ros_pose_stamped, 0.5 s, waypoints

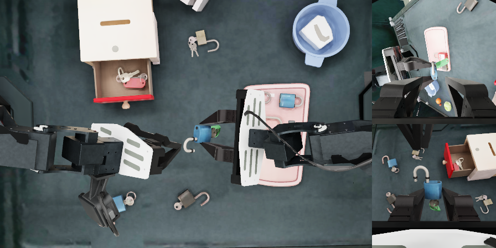R -33 -17 187, 5 71 -71, 100 -7 0, 29. L -49 49 240, -5 -71 -71, 22 68 -70, 37. Camera -2 16 869, -2 0 -100, -1 -100 0
right_pose: {position: {x: -0.0328, y: -0.0167, z: 0.1871}, orientation: {x: -0.676, y: -0.629, z: -0.282, w: 0.260}}
right_gripper: {position: 0.0289}
left_pose: {position: {x: -0.0486, y: 0.0493, z: 0.2398}, orientation: {x: 0.111, y: 0.917, z: -0.383, w: 0.021}}
left_gripper: {position: 0.0375}

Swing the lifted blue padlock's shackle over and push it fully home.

right_pose: {position: {x: -0.0329, y: -0.0168, z: 0.1871}, orientation: {x: -0.676, y: -0.629, z: -0.282, w: 0.260}}
right_gripper: {position: 0.0000}
left_pose: {position: {x: -0.0500, y: 0.0356, z: 0.2270}, orientation: {x: 0.076, y: 0.920, z: -0.386, w: 0.006}}
left_gripper: {position: 0.0303}
